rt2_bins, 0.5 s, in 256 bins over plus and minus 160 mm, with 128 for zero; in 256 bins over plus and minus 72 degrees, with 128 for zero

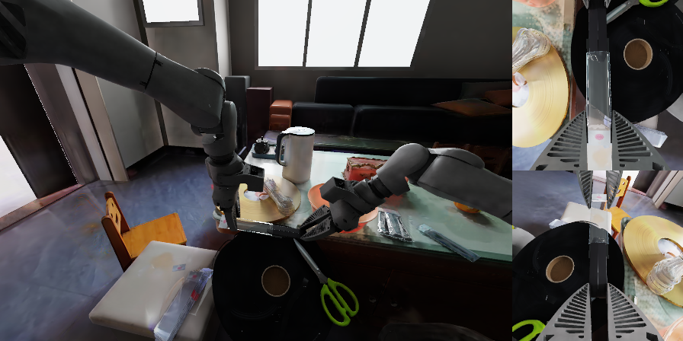R 507 -126 77, 22 57 -79, 97 -8 21, 27. L 522 88 107, 21 -5 -98, -97 11 -22, 41. Base. Camera 31 23 531, 89 0 -45, 0 -100 0

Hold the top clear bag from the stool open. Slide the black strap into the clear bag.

0 130 148 130 129 127 129 255 128 128 128 128 128 128 255 128 128 128
